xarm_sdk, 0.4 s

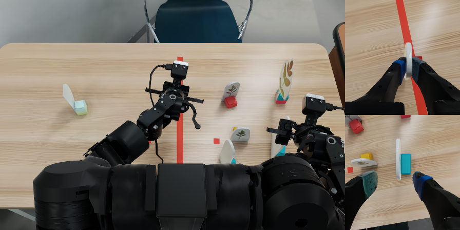R 239 -301 189, 58 -9 -81, -20 -98 -3, 45. L 420 -5 103, 71 -9 -70, -20 -98 -8, 5. Camera -105 11 940, 46 0 -89, -1 -100 0
right.set_servo_cartesian([238.5, -301.3, 189.0, -177.5, -35.5, -13.1])
right.set_gripper_position(413)
left.set_servo_cartesian([420.5, -5.3, 102.9, -173.7, -45.4, -16.1])
left.set_gripper_position(48)

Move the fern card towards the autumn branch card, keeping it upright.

right.set_servo_cartesian([238.5, -301.4, 188.7, -177.6, -35.5, -13.0])
right.set_gripper_position(423)
left.set_servo_cartesian([420.4, -6.9, 97.0, -173.9, -45.5, -15.9])
left.set_gripper_position(424)
